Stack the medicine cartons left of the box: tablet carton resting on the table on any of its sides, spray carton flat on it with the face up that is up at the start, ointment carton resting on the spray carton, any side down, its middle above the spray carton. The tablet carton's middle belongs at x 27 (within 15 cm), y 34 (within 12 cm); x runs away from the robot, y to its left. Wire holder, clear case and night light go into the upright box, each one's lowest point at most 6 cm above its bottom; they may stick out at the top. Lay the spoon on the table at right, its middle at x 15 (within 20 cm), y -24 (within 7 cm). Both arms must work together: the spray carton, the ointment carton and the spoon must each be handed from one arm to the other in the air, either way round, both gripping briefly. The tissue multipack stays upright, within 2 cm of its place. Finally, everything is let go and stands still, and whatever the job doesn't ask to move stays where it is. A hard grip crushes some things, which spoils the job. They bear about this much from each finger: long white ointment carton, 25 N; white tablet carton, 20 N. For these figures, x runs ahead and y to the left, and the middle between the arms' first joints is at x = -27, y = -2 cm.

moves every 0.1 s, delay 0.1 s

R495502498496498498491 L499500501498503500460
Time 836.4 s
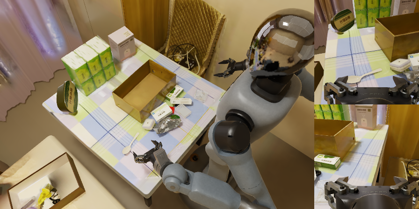C557 R589761481424556532541503591103e704718388 L483762359452557566582503557104e602731276

R490505496493496496491 L498500501496507500460
R482506495489494494493 L495499501494512500460e461486466
R479510492485493493500e526466595 L494500502492514500460e450480460
R474511490483491490500e528424637 L494502501489518500470
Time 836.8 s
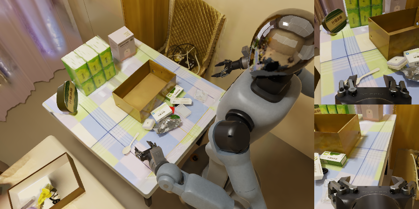C557 R584762479425564520536513592095e705716405 L482761361460561568589506546057e591728268

R476521482480489484500e503412649 L494502502488520500482
R475522474484489479500e468417642 L489503502488520500494
R477521468488490476500e441426625 L488504503487521500500
R485515458498493475500 L487506504486521500500e420458485
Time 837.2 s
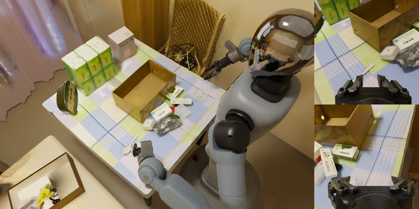C557 R572768471440580493530530591095e703686457 L480762362481573566598511516033e564717256

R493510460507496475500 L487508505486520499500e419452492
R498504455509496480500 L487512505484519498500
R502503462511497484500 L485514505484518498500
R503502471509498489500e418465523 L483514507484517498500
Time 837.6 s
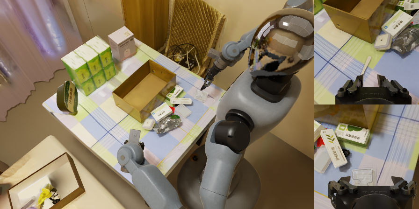C557 R569772457469595500535512593095e668661488 L475765365499585552598510485033e531698255

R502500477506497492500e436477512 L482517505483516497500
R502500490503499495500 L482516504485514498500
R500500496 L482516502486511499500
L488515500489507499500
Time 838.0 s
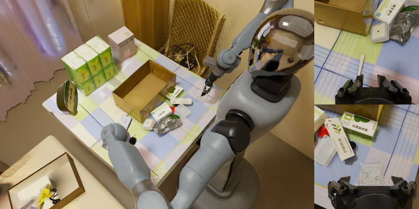C557 R570773449478597506534502594095e646652494 L469771369512594532592501462033e503672269

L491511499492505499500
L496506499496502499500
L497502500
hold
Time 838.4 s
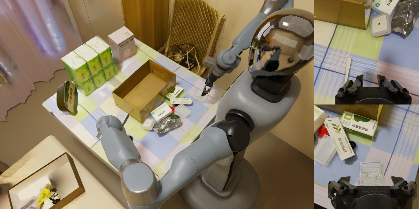C557 R570773449478597506534502594095e646652494 L466774369514596522590497456033e493660281

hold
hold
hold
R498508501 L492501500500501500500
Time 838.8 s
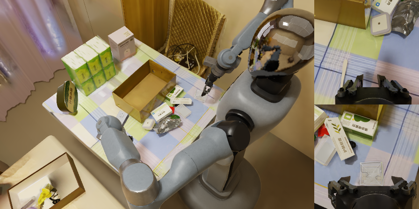C557 R570773449478597506534502594095e645653494 L466774369515596522590496456033e493660282

R496516503 L484502500
R496522504 L471504498500502501500
R496525505 L464507497500502500500
R497523503 L455508496500502500500
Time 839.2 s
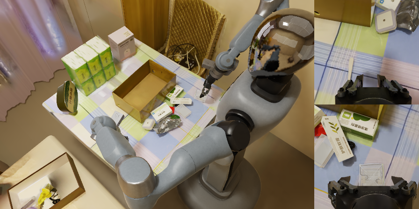C557 R568779450478597506533502594095e641655495 L459775370515596522588497453033e490659286

R497521503 L451509496499502501500
R497518502 L465518498
R497517502 L483526501500500501500
R498510501500500500460 L497527501
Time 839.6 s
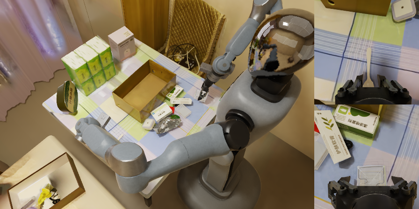C557 R567787451478597506534502594095e635659497 L445781370515596522587498451033e485659297

R500504501500500500460 L501523502
R500500501500500501460 L502518504
R500500501500500500460 L503517503
R501500500499500500460 L502510502499500499467
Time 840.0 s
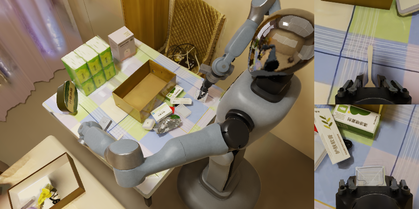C557 R566788451478597506533502594064e634660497 L445790371515596522587498451033e482662301

R500500500499500500460 L501504500499500499467
R501500501500500500460 L499501500500500500478
R501500501 L500500499500500500492
L500500500500500500492
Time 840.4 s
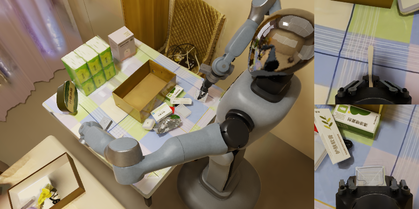C557 R566788451478597506533502594064e635659497 L445791371516596521587497450008e482663303

L500500500500500500492
R498489500
R496477499
R489463499500497501490
R487456499500494501490
R479447503500487502490 L501489498
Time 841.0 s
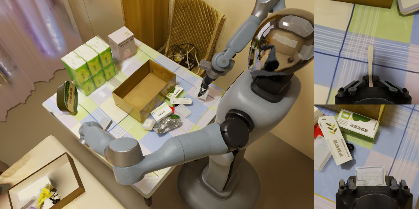C557 R565779452479598505531502595064e638654495 L445791371516596521587497450008e482662302

R473441505500481502490 L502478496
R461443511501479502490 L509468498
R452447515502479502490e479446479 L518465500
R442459519503481503490e455433470 L537469507503500500492
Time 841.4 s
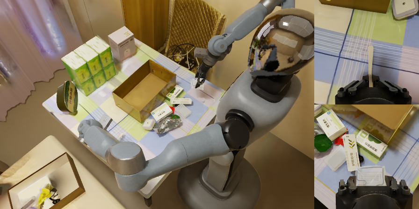C557 R554757452478597497503503600064e641642491 L447782370515597521587497451008e485660296

R438468524505483503490 L552474512504500500492
R435482525503482502490 L564477516504500498492
R432489523502480501490e442486482 L564474521504501498492
R432497524501478500490e438498485 L561476527505503498492
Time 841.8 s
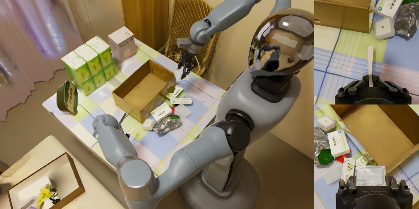C557 R527747459477597493470500595064e619625481 L470771375516595526588498453008e492660283

R433502524500477500490 L558477533506504498492
R443506522500480499490 L554479539507505497492
R450507518500482500490e447513483 L552481542507506496492
R463505513500487500490e459510484 L548484543507507495492
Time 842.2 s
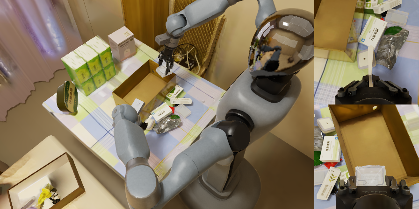C557 R507749464481597486444501583064e599627476 L489763388521592533586499449008e493661281

R474504513501491499490 L546485545507507495492
R485501507500496500490 L542487547507507495492e483482538
R493500503 L541488547507508495492e483482542
L533491540506507496492
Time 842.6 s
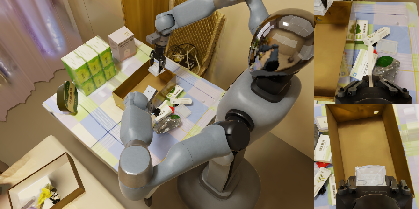C557 R499750468484597484435502576064e588630472 L507756407531586540581499441008e487655293

L528492535505506497492
L518494525504504498492
L513496518503503498492
L505499509
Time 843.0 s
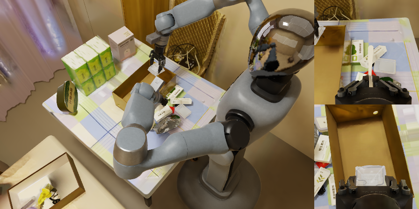C557 R499750468484597484435501576064e588630472 L517753420538582543576500435008e483652305

L502500503
hold
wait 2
R500508499
R500516499
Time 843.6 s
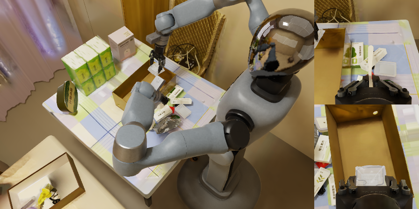C557 R498750468483597484435501576064e588631472 L518753421538581544575500434008e483653306

R501529499
R501537499
R502547499
R501552499e489537512
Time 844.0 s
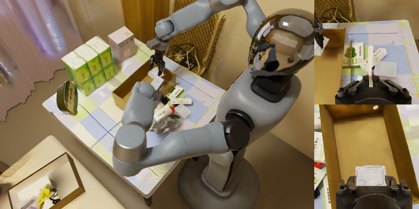C557 R498762468483597484436501577064e585637475 L518753421538581544575500434008e483653306

R502551500e491539512
R501545498
R500533499
R499525500
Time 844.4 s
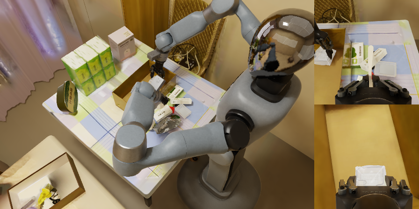C557 R499781468484597484436502577064e582650478 L518753421538581544575500434008e483653306

R500519501
R500515501e501516505
R500508500500499500523e503512505
R500502499499500500523
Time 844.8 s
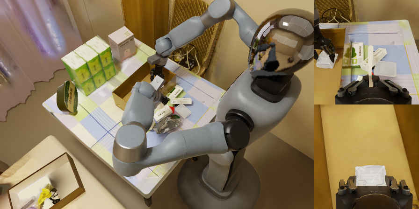C557 R498788468484597484435502576064e580656479 L518753421538581544575500434008e483653306

R500499500500500500521
R500499500500500500507
R500490500
R501481500
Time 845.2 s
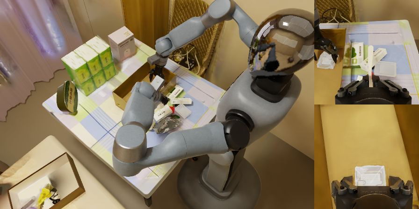C557 R498787468484597484435502576086e581655479 L518753421538581544575500434008e483653306

R500466499
R501457498
R500443498
R501436499
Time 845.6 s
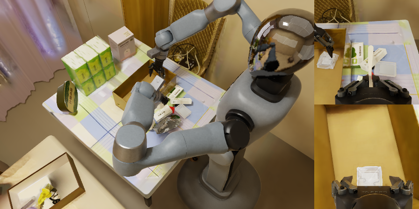C557 R498773468484597484435502576086e585647479 L518753421538581544575500434008e483653306

R508438488500499501460
R516444476500498501460
R529460458499496501463
R537472449499495502482
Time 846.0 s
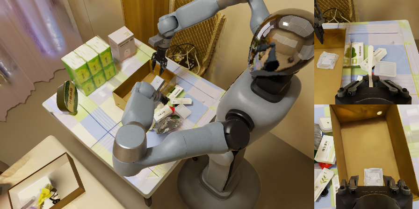C557 R502749463482597483435501576052e595632477 L518753421538581544575500434008e483653306

R543482443498494502493
R542484442497493503500e528468487
R537488448496493503500e521469483
R534491458498494502500
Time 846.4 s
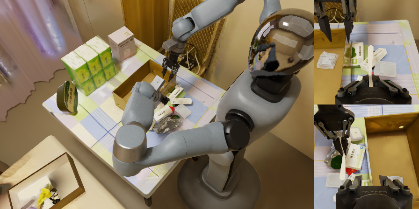C557 R516740442478595478429500571040e607621476 L518753421538581544575500434008e483653306

R526495468498496501500
R519496475498496501500
R510499487e501489490
R505500495e497490489
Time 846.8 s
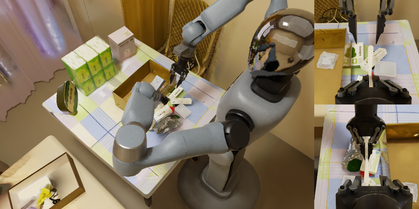C557 R524738430477594474426500567040e613616473 L518753421538581544575500434008e483653306

R503501501
R502501500
R502501499
R502501499
R502501499
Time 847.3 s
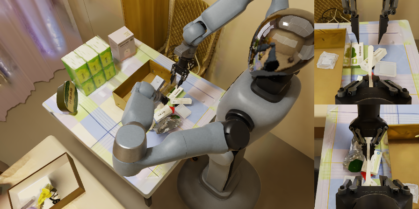C557 R525738430477594474425500567040e613614471 L518753421538581544575500434008e483653306

hold
hold
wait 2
R498511496
R495521493501501499500
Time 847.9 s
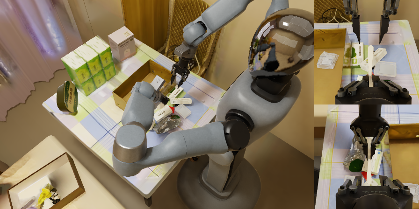C557 R525739430477594475425500567040e611614471 L518753421538581544575500434008e483653306

R496526491e474506495
R495524492e476506496
R495521496
R495520496
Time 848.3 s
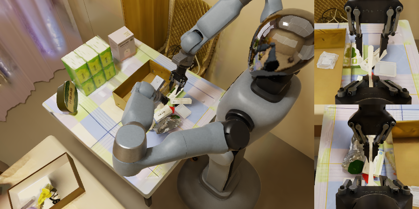C557 R523748426478594475426500567040e603616470 L518753421538581544575500434008e483653306

R496511498500501500460
R498504500500501500460
R498500501500500500471
R499500500500500500490
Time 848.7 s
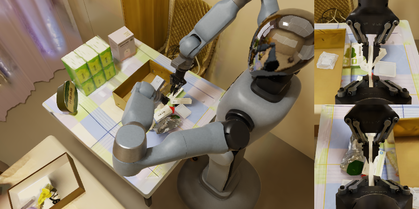C557 R523752425478594475426500567011e600619470 L518753421539581544575500434008e483653306

R499499500500500500490
R499499500500500500490
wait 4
L499500500500500500540
L499499500500500500540
L500499500500500500540
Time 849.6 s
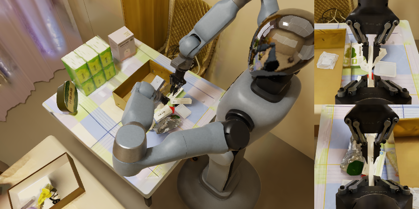C557 R522752425478594475426500567011e600619470 L518753421539581544575500434024e483653306

L500499500500500500521
L495489495500500500508
L491480490
R507497508 L491480492495502507531
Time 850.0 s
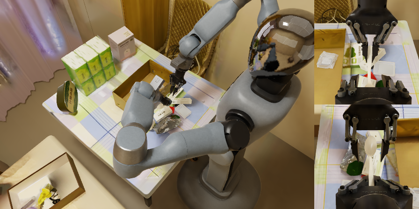C557 R522752425478594475426500567011e601619470 L517750420539581543575499434054e483651306

R514494515 L497485494490505512531
R526495522499501501490 L507500503487509517522
R535499522497500501490 L510516509486509520506e505453576
R549507523495501502490 L513529511485510520500e511456593
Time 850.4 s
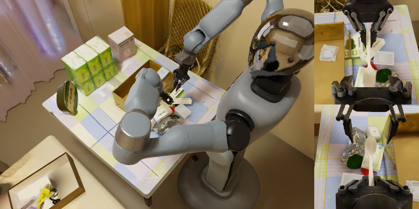C557 R531750433477594474426500567011e612618474 L517750420522594525569503428084e486640321

R555513523494501503490 L507536509485510521500
R559520521494501503490 L504537509487508518500
R557522520494502503490e566527520 L506534509489507515500e529488582
R556527520494502503490e566532517 L503526508492505511500e534485567
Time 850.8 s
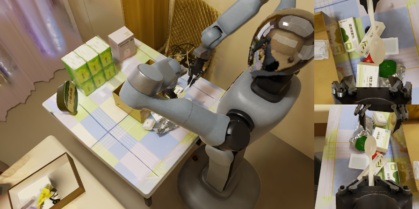C557 R553757444472590468427501568011e635624481 L520765423499600505559505419084e492631353

R552529519494502504490 L499518506494504509500
R549531519495503504490 L496508504498501505500
R547532519496503504490 L500504501e517489515
R540529518497503503490 Le520484512
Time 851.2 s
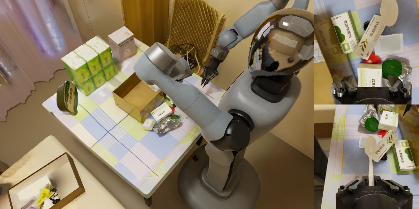C557 R570767451466586463428501569011e655635485 L520770424491600501556505417084e499628368

R534526517498503503490e533523498 L498499500
R523519513498502502490e525519498
R517514509
R507506507 Le510494506
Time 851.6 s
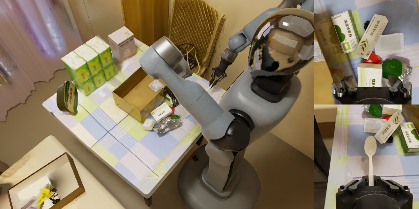C557 R583777457462584461429501571011e666642484 L519770424491600501556506417084e504625370

R503503502 Le510494506
L498499501
hold
hold
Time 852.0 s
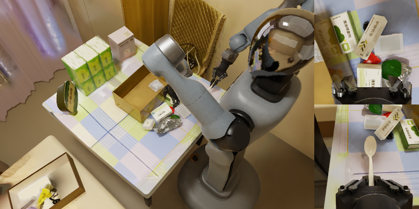C557 R584778458462584461430502571011e667643484 L520770424491600501556506417084e505624372

R499508500500500501505 L498507500500500501500
R500516500 L497515500
R501520500 L498523498499500501500
R501519500500501501500 L497525498498500501500
R500515500 L498524499
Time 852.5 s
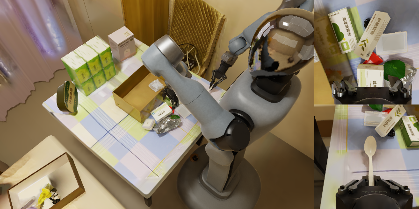C557 R584784458461584461430501571011e667648486 L519776424489599500555506417084e504627375

R501512500 L497521500
R499506501500500500520 L498518500
R500503500500500500520 L498517500
R500500500500500500516 L499510500500501500495
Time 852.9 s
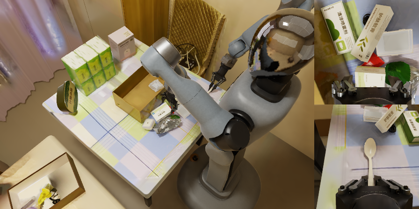C557 R584788458461583461430500571020e667652487 L518783424489599499556506417084e503633379

R500500501500500500505 L500504500500501500495
R502489502 L501501500500500500490
R504479504 L501501500500500500490
R496468501497503500528e513481487 L501501500500500500490
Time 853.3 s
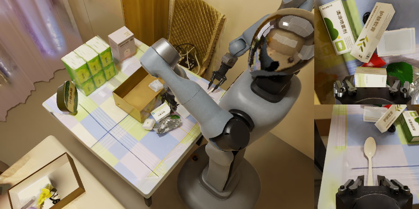C557 R585785459461584461430501572030e668650486 L517785424488599499555506417076e503634380

R490462497494507499528e510480487 L501501499500500500490
R474467490490512498520 L501501499500500500490
R464476483486516497506 L500500499500500500490
R459484479484517498500 L501491499500500500495
